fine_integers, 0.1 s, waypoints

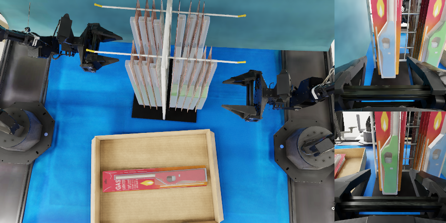R 136 -184 151, 3 100 1, 100 -3 0, 70. L 264 164 151, -2 -100 4, -100 2 0, 70. Camera -141 -16 916, 27 1 -96, 6 -100 1
13588,-18421,15056,-12225,-11875,-12323,6956,26424,16377,15115,11630,-11918,12168,6977

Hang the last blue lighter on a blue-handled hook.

13512,-18454,15008,-12310,-11942,-12168,7020,26259,16541,15135,11720,-11819,12176,7004
